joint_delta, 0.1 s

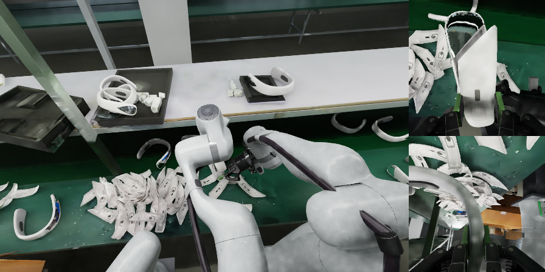R joints 23 -13 -20 -152 58 119 38, 368 -79 226, -9 78 -62, -96 -23 -14, 20. L joints 54 -68 -65 -124 -66 97 -4, 424 -63 353, 25 -12 -96, 13 -98 15, 46. Camera -81 21 1073, 64 -4 -76, -10 -99 -3

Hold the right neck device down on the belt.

R500499500499500500500480 L498496495491490510502460
